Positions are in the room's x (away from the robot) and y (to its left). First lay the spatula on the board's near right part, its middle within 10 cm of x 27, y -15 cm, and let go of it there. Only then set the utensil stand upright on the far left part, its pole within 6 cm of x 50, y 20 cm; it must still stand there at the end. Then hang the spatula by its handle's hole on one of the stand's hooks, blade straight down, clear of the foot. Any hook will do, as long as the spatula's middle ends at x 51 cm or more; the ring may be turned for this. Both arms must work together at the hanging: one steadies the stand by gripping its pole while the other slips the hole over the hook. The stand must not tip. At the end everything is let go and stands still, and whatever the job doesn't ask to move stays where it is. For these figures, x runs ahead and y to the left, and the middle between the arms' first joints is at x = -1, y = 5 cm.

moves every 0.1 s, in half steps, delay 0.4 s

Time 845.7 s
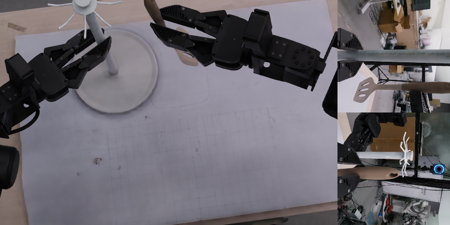C578 R492688331409520536535492593020e620646263 L470715333573518566567502426019e423678209

R498494498
R498496498
hold
hold
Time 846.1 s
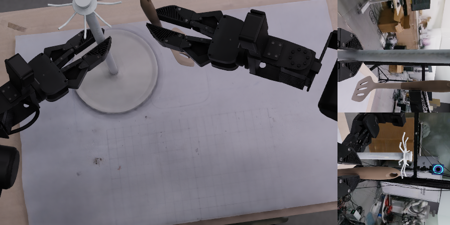C578 R492687332409519536535492593020e619647263 L470715333573518566567502426019e423678209

hold
R488498499
R476496498500498498490
R466498495
R466498497
R472504498
R478506500
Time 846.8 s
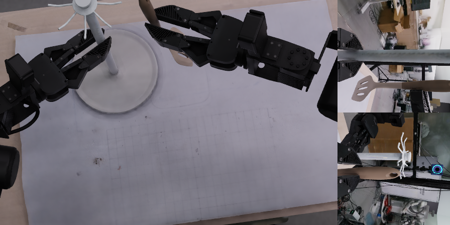C578 R490687331409519535535492594020e618647264 L470714333573518566567502426019e423678209

R480508502500500504490
R478510500499500508490
R478514498499500512490
R476514498499500512490
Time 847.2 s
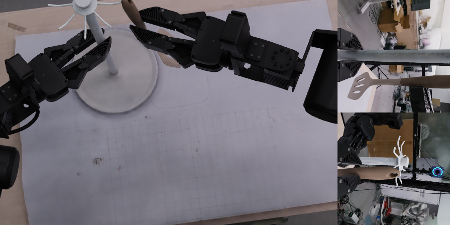C578 R484686330408519535534492594020e614649266 L470714333573518566567502426019e423678209

R480514498497500514490
R480512496497500516490
R484514499497500516490
R486514497497500516490e471542484
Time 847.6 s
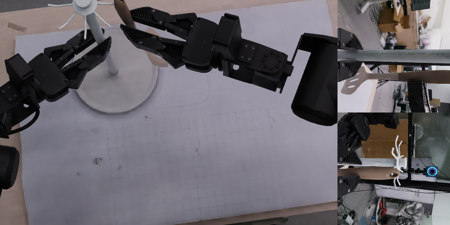C578 R480687331407512535535494594020e610653266 L470714333573518566567502426019e423678209

R494512500499500508490e483528487
R498510500
hold
hold
